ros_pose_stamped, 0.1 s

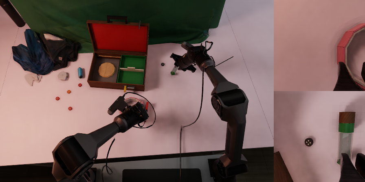R 517 -186 61, 31 13 -94, -54 -79 -28, 15. L 251 108 83, 25 26 -93, 73 -68 1, 26. Camera -2 56 903, 42 -1 -91, -7 -100 -2
right_pose: {position: {x: 0.5169, y: -0.1860, z: 0.0609}, orientation: {x: -0.938, y: 0.302, z: -0.127, w: 0.111}}
right_gripper: {position: 0.0147}
left_pose: {position: {x: 0.2508, y: 0.1084, z: 0.0829}, orientation: {x: -0.900, y: -0.395, z: -0.168, w: 0.068}}
left_gripper: {position: 0.0259}

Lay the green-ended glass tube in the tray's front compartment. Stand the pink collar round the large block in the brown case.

right_pose: {position: {x: 0.5192, y: -0.1863, z: 0.0599}, orientation: {x: -0.938, y: 0.302, z: -0.126, w: 0.114}}
right_gripper: {position: 0.0146}
left_pose: {position: {x: 0.2488, y: 0.1085, z: 0.0786}, orientation: {x: -0.901, y: -0.394, z: -0.167, w: 0.071}}
left_gripper: {position: 0.0261}
